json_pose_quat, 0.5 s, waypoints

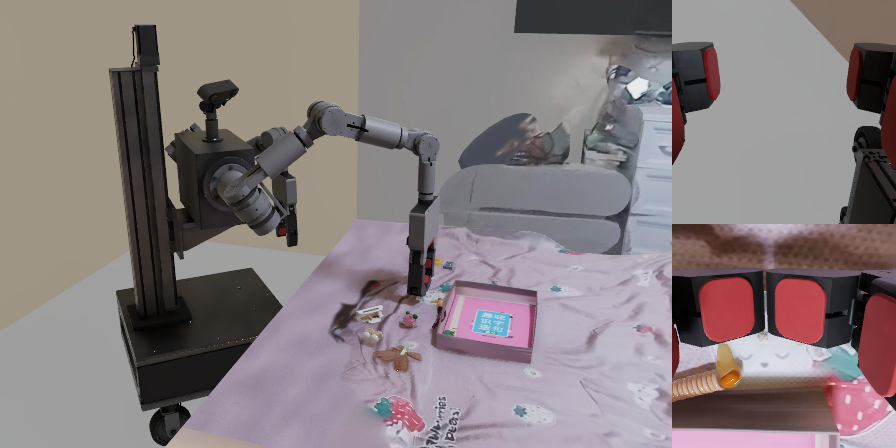R 538 -551 -5, 0 -1 -100, 72 70 -1, 0. L 465 425 -160, 2 -1 -100, -3 -100 1, 106. Base. Head -52 38. Camera -402 -2050 859, 38 86 -34, 91 -41 0
{"right": {"position": [0.538, -0.551, -0.005], "rotation": [0.001, 0.389, 0.921, -0.005], "gripper": 0.000}, "left": {"position": [0.465, 0.425, -0.160], "rotation": [0.007, 1.000, -0.014, 0.010], "gripper": 0.106}, "base": [0.000, 0.000, 0.000], "head": [-0.908, 0.662]}

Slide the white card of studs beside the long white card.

{"right": {"position": [0.565, -0.541, -0.005], "rotation": [0.002, 0.411, 0.912, -0.006]}, "left": {"position": [0.464, 0.425, -0.159], "rotation": [0.004, 1.000, -0.014, 0.007]}, "head": [-0.907, 0.662]}
